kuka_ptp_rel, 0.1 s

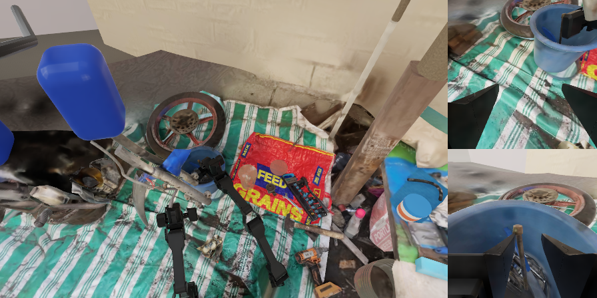R joints 23 141 134 -14 0 -7, 645 55 224, 86 36 -36, 43 -90 11, 36. L joints 0 70 74 -45 0 0, 352 220 272, 76 1 -65, 1 -100 0, 86. Camera -207 93 1518, 58 -11 -81, -18 -98 0

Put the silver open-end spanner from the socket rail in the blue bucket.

R: PTP_REL {A1 0.02, A2 -1.46, A3 -0.91, A4 -1.30, A5 0.45, A6 -0.41}
